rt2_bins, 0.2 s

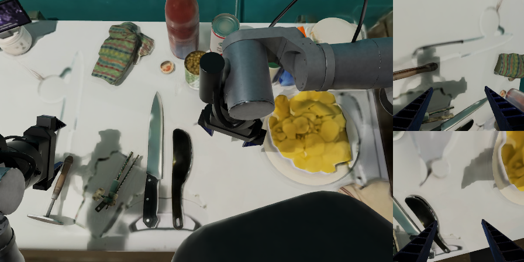R 314 -109 107, 0 -1 -100, -60 -80 1, 76. L 413 268 109, 45 -11 -88, 79 -40 46, 90. Camera 153 19 788, 28 -9 -96, -30 -96 0

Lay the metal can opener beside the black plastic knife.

0 135 85 136 129 128 111 52 106 118 124 115 154 180 40
